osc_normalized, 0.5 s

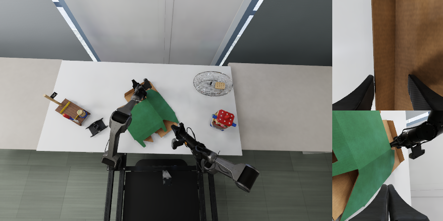R 212 -64 172, 66 62 -42, 50 5 86, 0. L 537 205 34, 52 27 -81, -64 -50 -58, 42. Camera 0 0 1108, 32 -2 -95, 3 -100 3

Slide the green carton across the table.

[-0.173, 0.133, -0.032, -0.150, -0.159, 0.250, 1.00, -0.004, -0.002, -0.003, 0.000, 0.000, 0.000, 0.16]
